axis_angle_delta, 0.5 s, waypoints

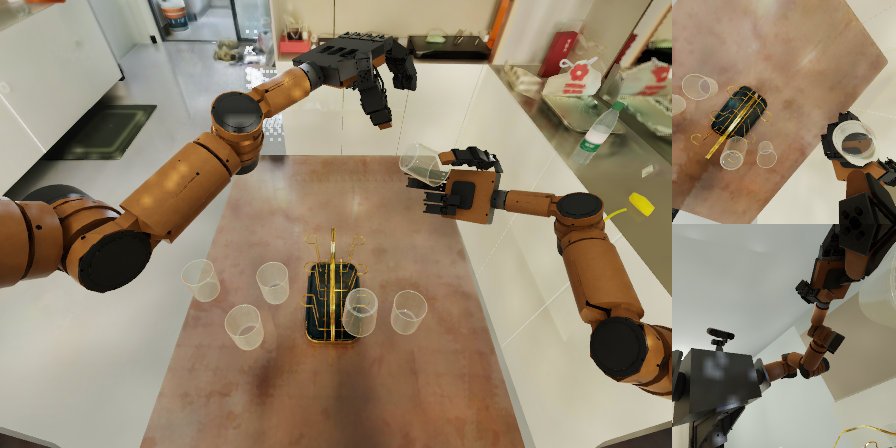R 700 -225 327, -20 77 61, -10 -64 76, 44, tips -88 -59 160, -118 -138 141, -79 -139 143, -37 -90 42, -19 -109 36. L 709 -108 470, -12 -44 -89, 98 -18 -5, 106, tips -94 61 159, -144 173 148, -120 195 146, -37 91 42, -19 109 35. Base. Head 0 49. Camera 99 3 799, 67 -2 -74, -1 -100 2

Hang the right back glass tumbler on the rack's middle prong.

right position: 0.8 -0.9 5.2; rotation: 0.95 0.30 0.03 16.5; gripper: 4.0; thumb: 0.0 0.0 0.0; index: 0.0 0.0 0.0; middle: 0.0 0.0 0.0; ring: 0.0 0.0 0.0; little: 0.0 0.0 0.0
left rotation: 0.81 -0.53 0.23 0.1; gripper: 10.5; thumb: 0.1 0.0 0.0; index: 0.0 0.0 0.0; middle: 0.0 0.0 0.0; ring: 0.0 0.0 0.0; little: 0.0 0.0 0.0
base: 0.0 0.0 0.0
